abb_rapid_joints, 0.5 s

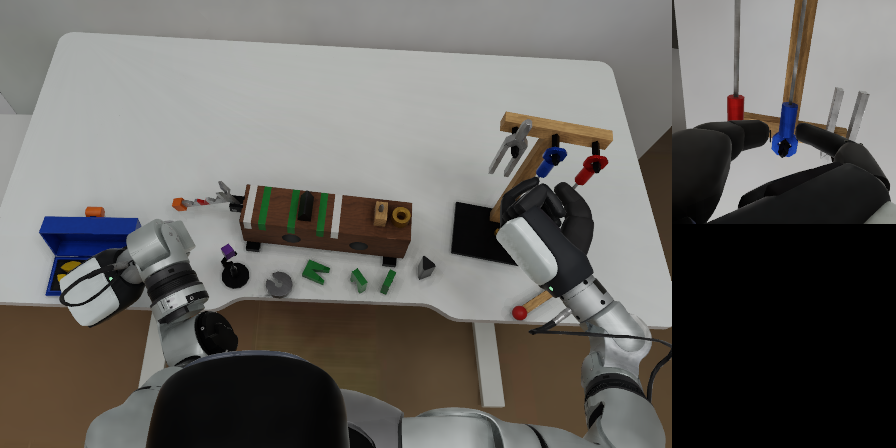R joints 10 -68 28 28 -90 46 -59, 347 -359 240, 94 -35 0, 35 93 -12, 22, tips -11 93 190, -11 131 193, -17 98 120, -37 101 116, -58 102 120. L joints -41 -6 40 19 11 81 72, 322 303 31, 40 23 -89, -49 87 1, 43, tips -6 74 201, -5 132 205, 5 92 125, 26 97 121, 46 100 126. Camera -22 -13 868, 45 -7 -89, -5 -100 5
T_ROB_R: MoveAbsJ [10.1,-68.1,28.1,28.2,-89.8,46.4,-59.4], vmax, fine, tool0;
T_ROB_R: g_MoveTo 22.1;
T_ROB_R: Set_thumb [-10.6,92.9,190.0];
T_ROB_R: Set_index [-10.8,130.5,192.7];
T_ROB_R: Set_middle [-16.9,97.9,120.3];
T_ROB_R: Set_ring [-37.5,101.0,116.2];
T_ROB_R: Set_little [-57.8,102.5,120.3];
T_ROB_L: MoveAbsJ [-41.3,-5.5,40.2,19.4,10.7,81.0,71.6], vmax, fine, tool0;
T_ROB_L: g_MoveTo 43.4;
T_ROB_L: Set_thumb [-5.6,73.6,200.9];
T_ROB_L: Set_index [-4.5,132.2,204.9];
T_ROB_L: Set_middle [5.2,92.2,124.6];
T_ROB_L: Set_ring [25.5,97.4,121.4];
T_ROB_L: Set_little [45.6,100.5,125.8];

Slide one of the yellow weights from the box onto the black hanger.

T_ROB_R: g_MoveTo 26.4;
T_ROB_R: Set_thumb [-10.7,93.4,189.7];
T_ROB_R: Set_index [-10.7,130.3,192.6];
T_ROB_L: MoveAbsJ [-40.7,-5.3,40.7,21.5,10.1,78.6,70.9], vmax, fine, tool0;
T_ROB_L: g_MoveTo 53.7;
T_ROB_L: Set_thumb [-5.6,73.4,200.9];
T_ROB_L: Set_index [-4.4,133.7,205.5];
